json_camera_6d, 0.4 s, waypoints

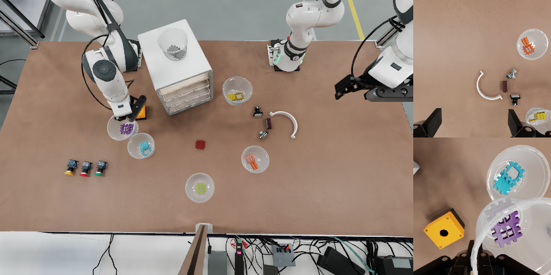R -382 -109 934, -17 30 94, -37 86 -34, 8. L 469 -131 627, 5 31 95, -100 -1 5, 89. Camera 1050, -2 -31 -95
{"right": {"position": [-0.382, -0.109, 0.934], "rotation": [0.912, 0.408, 0.035, -0.373, 0.863, -0.340], "gripper": 0.008}, "left": {"position": [0.469, -0.131, 0.627], "rotation": [-0.022, 0.950, -0.310, -0.999, -0.007, 0.051], "gripper": 0.089}}

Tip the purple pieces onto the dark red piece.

{"right": {"position": [-0.326, -0.097, 0.916], "rotation": [0.943, 0.332, -0.011, -0.327, 0.922, -0.208], "gripper": 0.007}, "left": {"position": [0.469, -0.131, 0.627], "rotation": [-0.023, 0.950, -0.310, -0.999, -0.007, 0.051], "gripper": 0.089}}
